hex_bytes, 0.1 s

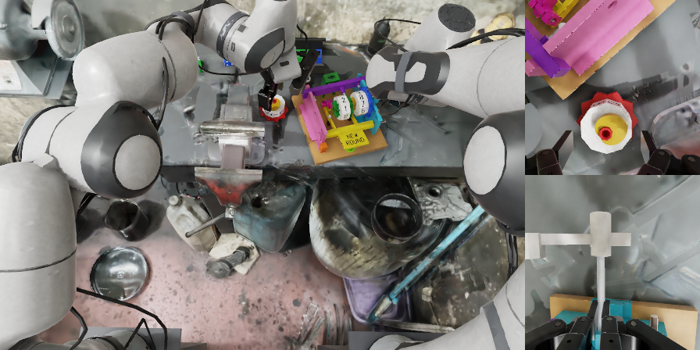R 339 837 590, -3 98 20, 26 20 -94, 8. L 36 860 598, 1 100 -2, -43 -1 -90, 74. Camera 922, 1 92 39, 100 -1 0

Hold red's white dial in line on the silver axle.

800800800800800800FFF8057FF8248008008002B0
